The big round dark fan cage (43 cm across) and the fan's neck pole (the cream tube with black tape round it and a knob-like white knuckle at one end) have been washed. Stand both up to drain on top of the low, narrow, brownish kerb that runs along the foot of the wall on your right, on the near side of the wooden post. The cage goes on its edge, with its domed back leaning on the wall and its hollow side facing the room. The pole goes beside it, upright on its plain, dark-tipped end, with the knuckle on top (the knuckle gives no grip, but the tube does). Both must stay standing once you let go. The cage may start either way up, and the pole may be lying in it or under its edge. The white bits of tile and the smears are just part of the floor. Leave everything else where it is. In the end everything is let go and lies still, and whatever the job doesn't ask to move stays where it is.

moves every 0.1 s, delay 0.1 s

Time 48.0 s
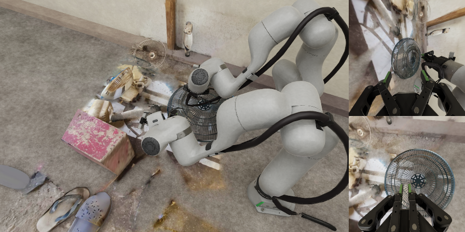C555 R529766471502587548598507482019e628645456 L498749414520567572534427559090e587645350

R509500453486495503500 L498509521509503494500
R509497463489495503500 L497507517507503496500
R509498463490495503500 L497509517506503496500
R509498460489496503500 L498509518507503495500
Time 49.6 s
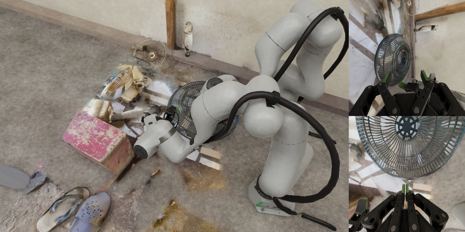C555 R533776425491599508598511481007e630645454 L503762433540544581521410538090e568657369

R504517460492495502493 L498508520509502495500
R503515467495495502500 L497507516508502496500
R502517475497495501500 L497506514507502497500
R501517480499495501500 L497504512507501497500
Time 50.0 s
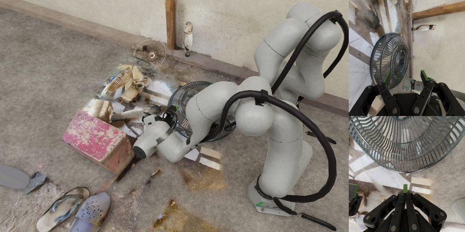C555 R534782416488599501597512481000e627646450 L504765438543537582518407533090e563661373

R500516484499495500500 L497502512507501497500
R500514485499495500500 L497501510507501497500
R500511486499496500500 L496501509506500498500
R499508486500496500500 L496500508506500498500
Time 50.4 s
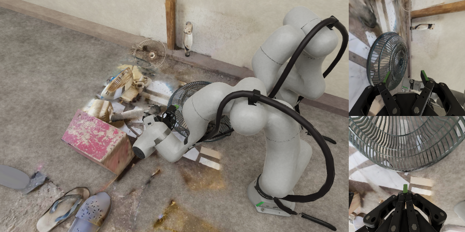C555 R534788413488599500597512481000e624647445 L504767441546533582515406530090e561664375

R499506486500495500500 L496499507506500499500
R498504486499495500500 L497499507505500499500
R497504486499496500500 L496499506505500499500
R497504486499496500500 L496499507505500499500
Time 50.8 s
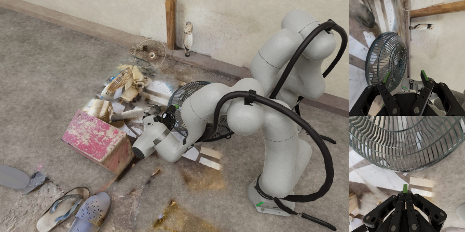C555 R535791412488599500598512481000e622648442 L504768442547531583514405528090e559665375

R497502487500496500500 L496498505505500499500
R497500488500495500500 L496498504505499499500
R497497489500495501500 L496497503504499500500
R498496490499495501500 L496496503504499500500
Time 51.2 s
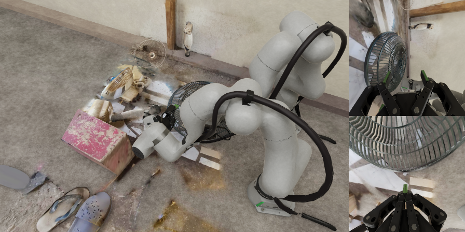C555 R534793411488599500598512481000e620649441 L504768443548530583513405527090e558666376

R499495490499496500500 L496496503504499500500
R499496491499496500500 L496496503504499500500
R500496491499496500500 L496496502504499500500
R500496491499495500500 L496496502504499500500
R500496491499495500500 L496496502504499500500
R500496491499495500500 L496496503504499500500
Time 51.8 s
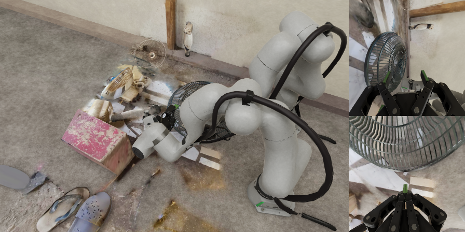C555 R534793411488599500597512481000e620649440 L504768443548530583513405527090e558666376

R500496491500496500500 L497496503504499500500
R500496491500496500500 L497497502503500500500
R499496492500496500500 L498498502
R499496494500497500500 L497498502
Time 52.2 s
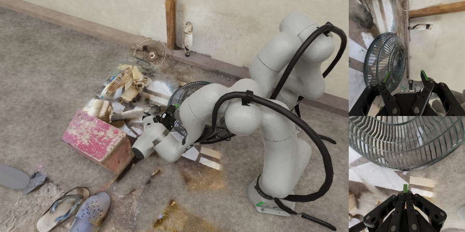C555 R534793410488599500598512482000e620649440 L504768443547529583513404526090e558667376

R499496495 L498498501
R499496496 L498498501
R499496496 L498498501
R499496496 L498498501
R499496496 L498498501
R499497498 L498499501
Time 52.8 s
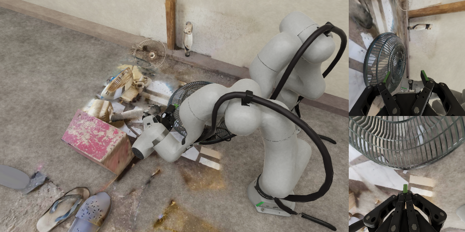C555 R534792408487599499598512483000e620649440 L504768443548528583513404525090e558667376

R500498501
R500499502
R500499503
R500499502
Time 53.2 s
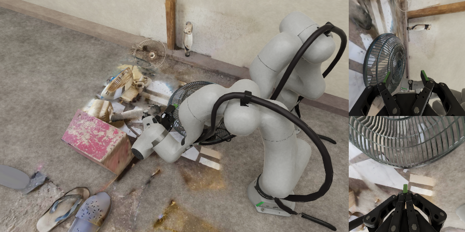C555 R534792408487599499598513484000e620649440 L503768444547527584513404524090e557667376

R501499502
R501499502
R500507503
R500516504
R500526505
R499534505
R500535506
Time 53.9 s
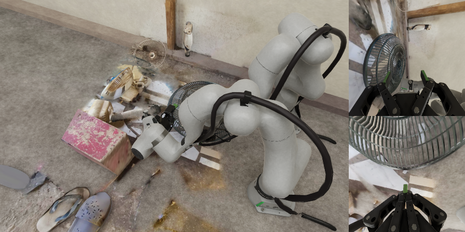C555 R534795408488599499598512485000e618650438 L503768444547527584513404524090e557667376

R500532507
R500523508
R499516509
R499508511
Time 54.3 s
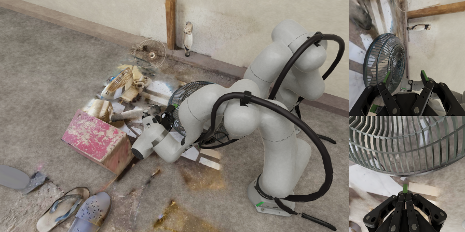C555 R535804410488599500598512485000e613654434 L503768444547527584513404524090e557667376

R500504512
R501502515
R504501518
R506501523
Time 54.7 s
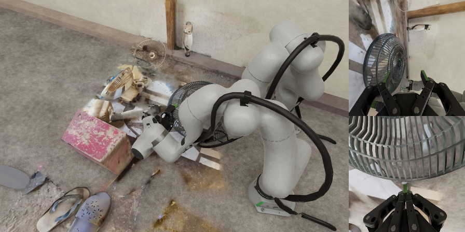C555 R534806414488599500598512485000e611655435 L503768444547527584513404524090e557667376

R509501526
R511500531
R513498534
R515497538
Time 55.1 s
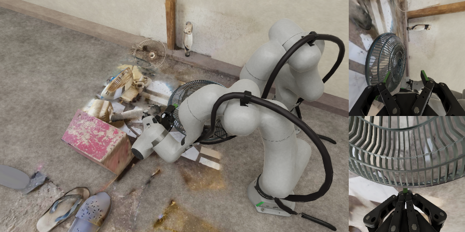C555 R533807421488599501598512485000e610655437 L503768444547527584513404524090e557667376

R516495539
R500500500500500500500
R500500500
R500500493
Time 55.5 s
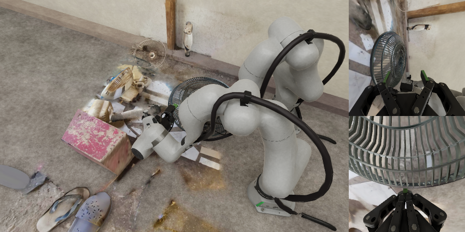C555 R533807426487599501598512485000e609655439 L503768444547527584513404524090e557667376

R501501493
R501501497
R501501498
R501501499
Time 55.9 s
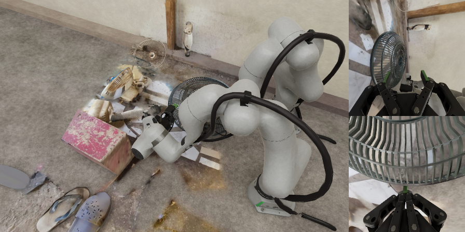C555 R533807424487599500598513486000e609655439 L503768444547527584513404524090e557667376

R501501499
R502499499
R502497500499502499500
R503496504
R505494507
R507494512
R510494515
R513494519
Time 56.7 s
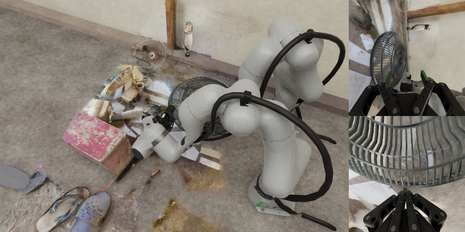C555 R532807426487599500598513484000e609655439 L503768444547527584513404524090e557667376

R516494521
R518494522
R519493522
R519493519
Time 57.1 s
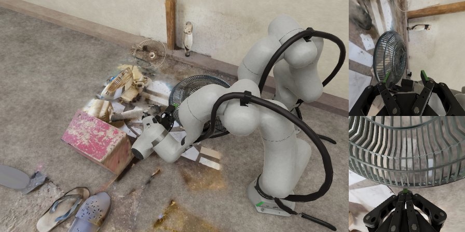C555 R533807431488599501598512484000e609654441 L503768444547527584513404524090e557667376

R518493517
R517493514
R515494512
R514494511
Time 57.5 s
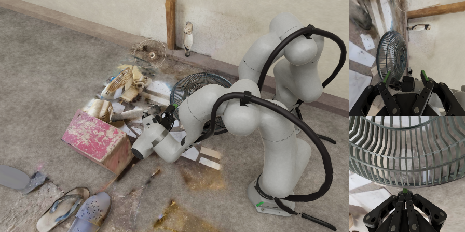C555 R535807436488599501598512484000e610653443 L503768444547527584513404524090e557667376

R514494510
R514494509
R514495509
R514495509
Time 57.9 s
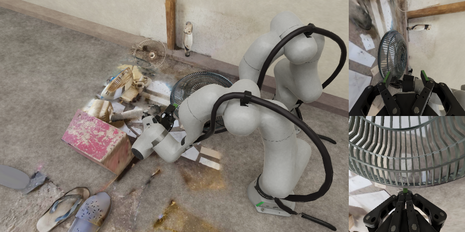C555 R536807438488599501598512484000e611653445 L503767444547527584513404524090e557667376

R513495509
R513495509
R513494509
R514494511
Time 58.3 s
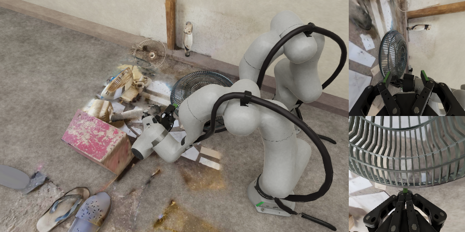C555 R537807439488599500598512485000e611652445 L503767444547527584513404524090e557667376

R515494513
R515495513
R515495512
R515496512
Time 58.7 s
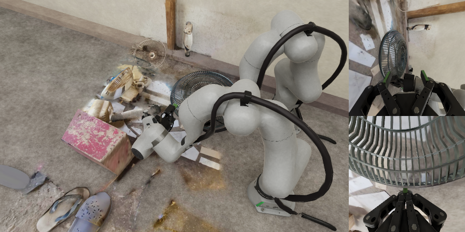C555 R537806440488599500598512485000e611652446 L503767444547527584513404524090e557667376

R515497512
R515497512
R515497512
R515497512
R515497511
R516496516
R518496520
R520495525
R522495530
R524496534
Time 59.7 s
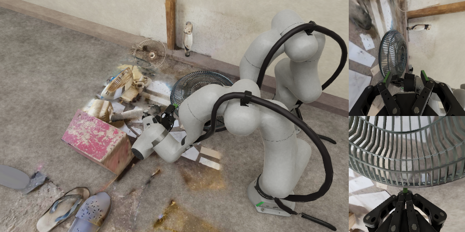C555 R536805440487599499598513486000e612652447 L503767444547527584513404524090e557667376

R526498537
R528498538501502497500
R530497539501502497500
R530493539501502496500
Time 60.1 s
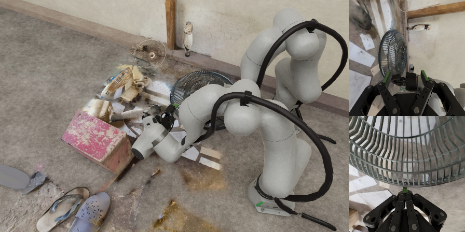C555 R536803441485599498598515486000e613651448 L503767444547527584513404524090e557667376

R530488539501502496500
R530484538501502496500
R500500500500500500500
R500500500
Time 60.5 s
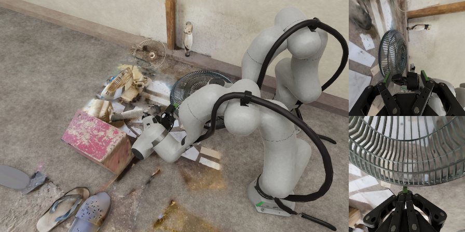C555 R536802442484599498598515486000e614650449 L503767444547527584513404524090e557667376

R501509498
R501509498
R500508499e493504497
R500505500
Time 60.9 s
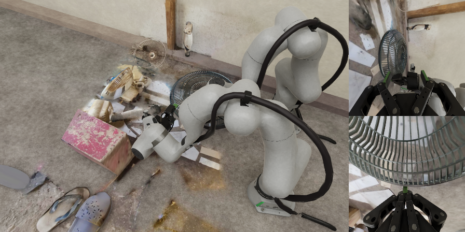C555 R536802442485599498598515486000e614650449 L503767444547527584513404524090e557667376

R499503501
R499502501
R499502501
R499502496500501493500 L501503502
R500502491501501485500 L501505503
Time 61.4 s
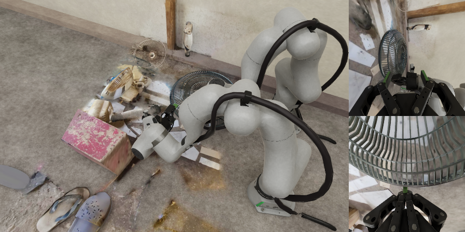C555 R536803442485599498598514487000e614651448 L503767444547527584513404524090e557667376

R501504485501501486500 L503509506
R500506482501501491500 L503512508
R503511484502502496500 L504515510
R508515486502502498500 L503517511
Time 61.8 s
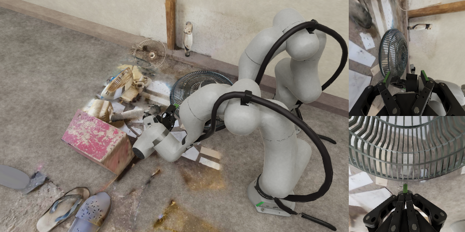C555 R536803437496600497599503488000e612651447 L505769444548528583513404525090e557667376

R508514490502502499500 L502518512
R505512493 L501520512
R503510496 L500521513
R502509498501503500500 L500523513
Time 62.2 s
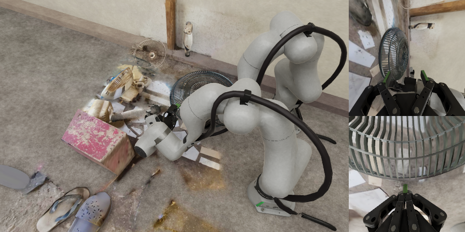C555 R538807435498600498599502488000e610653445 L507772447548529583512404526090e557668378

R501508499501503500500 L500523513503499501500
R500500500500500500500 L500500500500500500500
L500500500
L499498499
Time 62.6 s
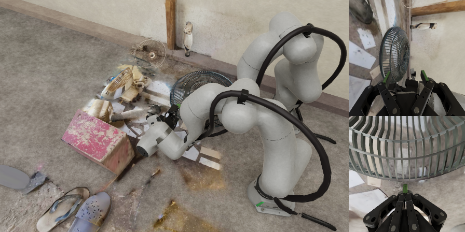C555 R538807435498600498599502489000e610653445 L508775449548529583511404526090e557669379

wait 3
R501500501 L501502501
R501499503 L501504502
R502499505 L502508504
R502499507 L502512507
R503499509 L503515509
R503499510 L502517510502500501500
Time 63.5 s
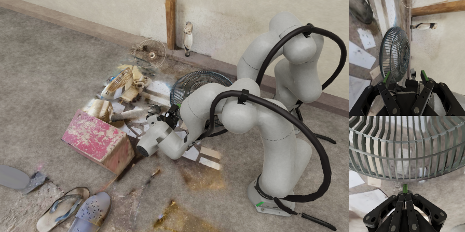C555 R538807435498600498599502489000e610653445 L508775449548529583511404527090e557669379

R504499510 L501519510
R505499510 L500521511
R506499510 L498522512503499501500
R507499510 L497522512504499502500
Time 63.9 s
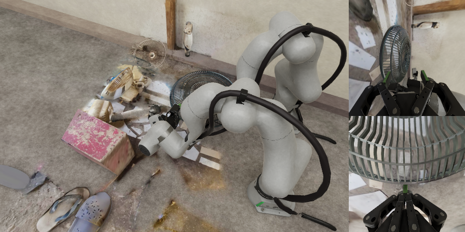C555 R538807437498600498599502489000e609653445 L510779451548529582511405528090e556670380

R508499511 L497522513504500502500
R509499511 L496522513504500502500
R510499512 L495522514504500502500
R511499513 L494522514504500502500
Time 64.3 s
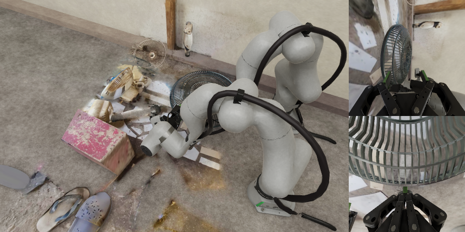C555 R537807438498600498599502489000e609653446 L512782453548529583511404527090e555672381

R511499512 L493519512504500502500
R512499512 L492518512503500502500
R513499513 L492517511503500503500
R513499513 L492517512504500503500
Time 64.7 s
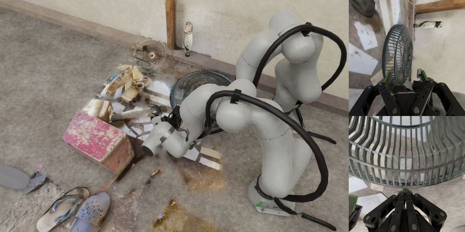C555 R538807439498600498599502489000e609653446 L513785454548529583511404527090e554674382

R513499512 L492515511504500503500
R514499514 L492513510504500502500
R515499516 L492511508503500502500
R515499516 L491510507503500502500
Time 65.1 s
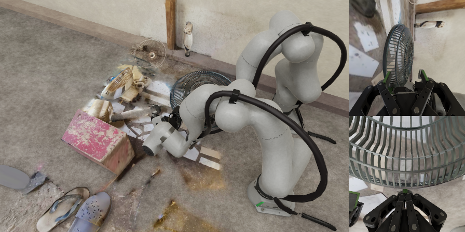C555 R538807440498600498599502490000e609653446 L513787455548528583511404526090e554675383

R515499516 L491509507503499502500
R515499516 L492509507503499502500
R514499516 L492509507503500502500
R515499516 L492509507503500502500
R515499516 L493509507503500502500
R514499516 L493509507503500502500
R515499516 L493509507503500502500
R515499516 L493509507503500502500
R514499516 L493509507503500502500
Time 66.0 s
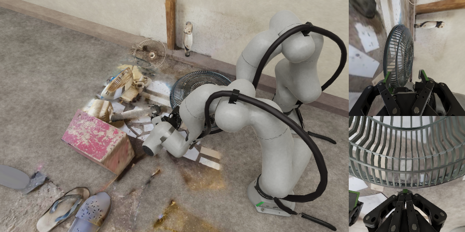C555 R538807440497600498599502490000e610653447 L512787455548529583512404526090e554675383

R515499516 L493509506503500501500
R514499516 L495507504
R514499516 L496504502
R515499516 L498500501
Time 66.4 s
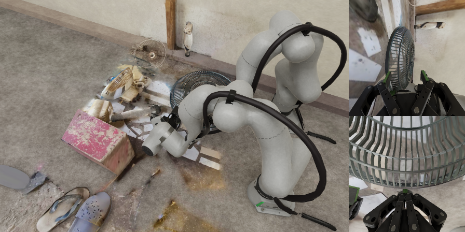C555 R538807440497600498599502490000e610653447 L511789457547528583513404525090e553677384

R514499516 L498497500
R515499516 L499496500
R514499516 L499496499
R514499516 L499496499
R515499516 L499496499
R515499516 L499496499
R515499516 L500497499
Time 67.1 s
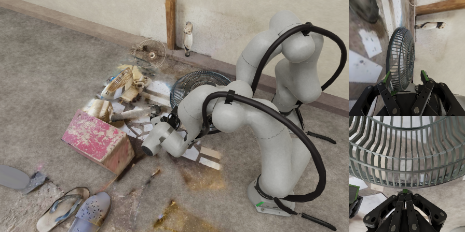C555 R538807440497600498599502490000e610653447 L511790457547528584513404525090e552678385

R515499516 L500498499
R514499516
R515499516
R515499516
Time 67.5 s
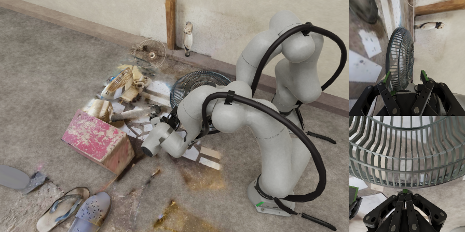C555 R538807440497600498599502490000e610653447 L511789457547527584513404524090e552678384

R514499516
R515499516
R515499516
R514499516
R516499518
R518499520
R520499523
R521498525
R522497526
R523496528
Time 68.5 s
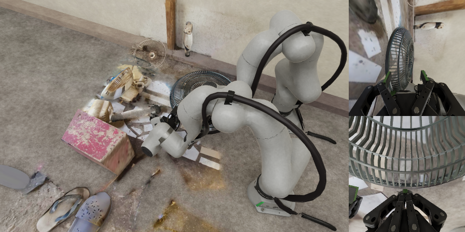C555 R538807440497600498599503490000e610653447 L511789457547527584513404524090e552678384

R522494528
R522492528
R521489527
R520487527
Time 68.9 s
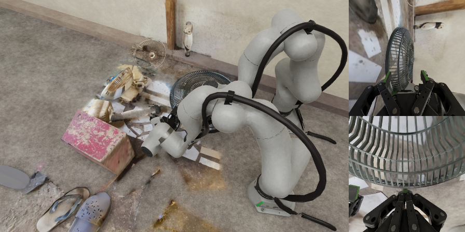C555 R539805441496600498599504490000e612651448 L511789457547527584513404524090e552678384

R519484526
R518482525
R517481523
R517480521
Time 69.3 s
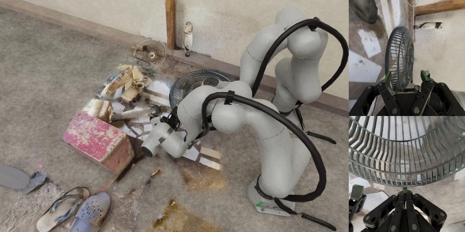C555 R540802442497600497599503490000e615650450 L511789457547527584513404524090e552678384

R516480519
R516479517
R515479516501502499500
R515479514501503499500
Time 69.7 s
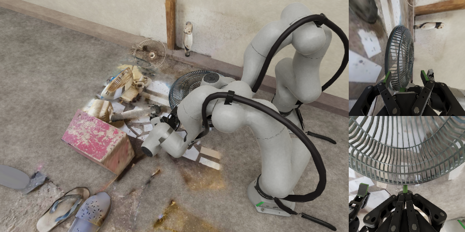C555 R540798445497600497600502491000e620648452 L511789457547527584513404524090e552678384

R514479512
R513479508
R512481506
R512482505
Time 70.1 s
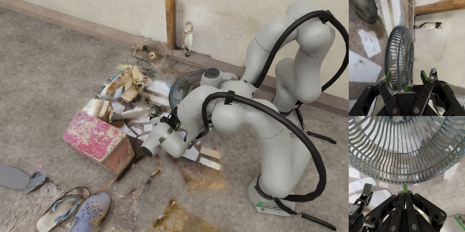C555 R541793447498600497599502490000e624646454 L511789457547527584513404524090e552678384

R511487506
R511490506
R511493506
R511495505
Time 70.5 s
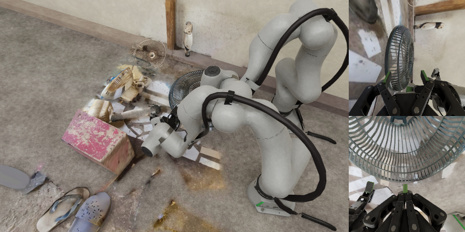C555 R541791447498600497599502490000e627645456 L511789457547527584513404524090e552678384

R511495505
R511495505
R510494505
R510494505
R510494505
R510494505
R510494505
R509495504
R507495503
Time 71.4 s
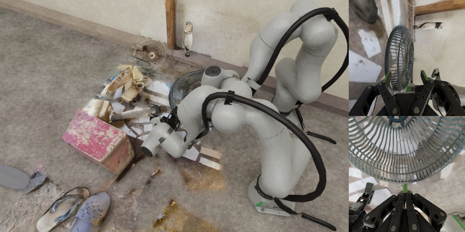C555 R543790448498600498599502489000e628645456 L511789457547527584513404524090e552678384

R504497501
R502499501
hold
hold
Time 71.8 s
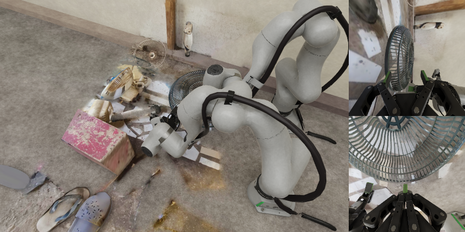C555 R544789448498600498599502488000e630645457 L511789457547527584513404524090e552678384

hold
hold
R499499500503496499514
R499497498505492499506
R498494495507486498517
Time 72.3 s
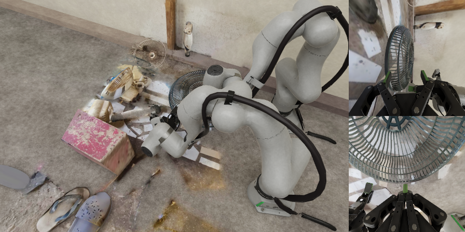C555 R545789449498600499600502490007e630645457 L511789457547527584513404524090e552678384

R496490492509482497505
R494487489510479496522
R492486487510478496514
R492487486511477496522
